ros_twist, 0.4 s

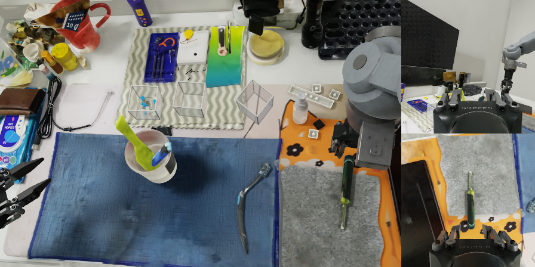R 424 -324 69, 1 1 -100, 17 99 1, 43. L 354 207 188, 56 -82 8, -82 -54 18, 47. Camera 148 -198 855, 38 18 -91, 7 -98 -17

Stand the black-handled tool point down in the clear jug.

right_twist: {linear: {x: 0.014, y: 0.000, z: -0.103}, angular: {x: -0.02, y: 0.01, z: 0.05}}
right_gripper: {position: 0.042}
left_twist: {linear: {x: 0.000, y: 0.000, z: 0.000}, angular: {x: 0.00, y: 0.00, z: 0.00}}
left_gripper: {position: 0.047}
